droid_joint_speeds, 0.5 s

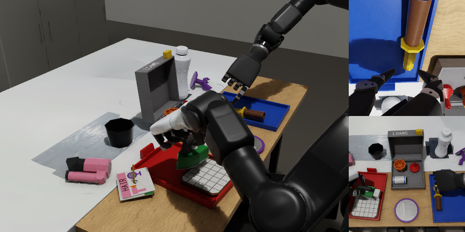R joints -86 -48 109 -4 -47 -10 -4, 437 -118 51, 37 9 -93, -9 99 6, 35, tips 21 65 204, 17 121 203, 3 68 134, -20 76 137, -43 84 138. L joints -29 46 -14 -17 24 16 -54, 415 220 90, -9 -52 -85, 97 -22 3, 15, tips 7 92 183, 9 131 180, 20 97 133, 42 104 129, 65 111 125. Camera 57 906 578, 45 -76 -48, -86 -51 1

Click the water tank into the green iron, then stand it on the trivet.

[0.00, 0.00, 0.00, 0.00, 0.00, 0.00, 0.00, 0.66, 0.000, 0.000, 0.000, 0.000, 0.000, 0.000, 0.000, 0.000, 0.000, 0.000, 0.000, 0.000, 0.000, 0.000, 0.000, 0.11, 0.06, 0.04, -0.16, -0.11, -0.09, -0.02, 0.95, 0.000, 0.000, 0.000, 0.000, 0.000, 0.000, 0.000, 0.000, 0.000, 0.000, 0.000, 0.000, 0.000, 0.000, 0.000]
